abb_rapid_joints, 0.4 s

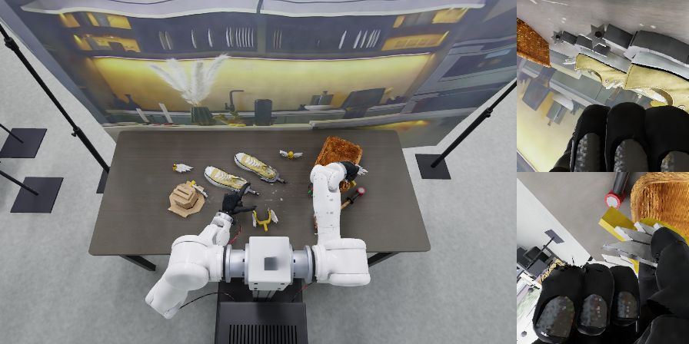R joints -82 -83 89 -110 -126 19 77, 445 -360 187, 18 7 -98, -43 90 -2, 4, tips 17 -152 193, 12 -156 186, 2 -128 109, 15 -127 98, 24 -125 89. L joints 110 -64 -63 -98 51 -2 22, 369 67 87, 21 -89 -41, 98 20 6, 90, tips -63 99 195, -53 221 192, -18 123 105, -6 123 92, 0 126 80. Camera -151 42 1347, 47 -2 -88, 0 -100 2
T_ROB_R: MoveAbsJ [-81.5,-83.5,89.3,-109.6,-126.1,19.1,76.8], vmax, fine, tool0;
T_ROB_R: g_MoveTo 3.8;
T_ROB_R: Set_thumb [16.8,-152.2,193.4];
T_ROB_R: Set_index [11.5,-155.5,186.3];
T_ROB_R: Set_middle [2.3,-128.5,109.4];
T_ROB_R: Set_ring [15.1,-127.0,97.8];
T_ROB_R: Set_little [24.3,-125.1,89.4];
T_ROB_L: MoveAbsJ [109.8,-63.7,-63.4,-98.5,50.8,-1.7,22.0], vmax, fine, tool0;
T_ROB_L: g_MoveTo 90.0;
T_ROB_L: Set_thumb [-63.3,99.4,194.9];
T_ROB_L: Set_index [-52.6,220.9,192.0];
T_ROB_L: Set_middle [-18.1,122.7,104.8];
T_ROB_L: Set_ring [-6.0,122.9,92.4];
T_ROB_L: Set_little [-0.3,125.9,80.1];

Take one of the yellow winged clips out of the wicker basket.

T_ROB_R: MoveAbsJ [-91.6,-84.7,96.0,-120.7,-123.4,12.8,72.7], vmax, fine, tool0;
T_ROB_R: g_MoveTo 0.0;
T_ROB_R: Set_thumb [16.7,-152.1,193.5];
T_ROB_R: Set_index [11.3,-156.0,186.6];
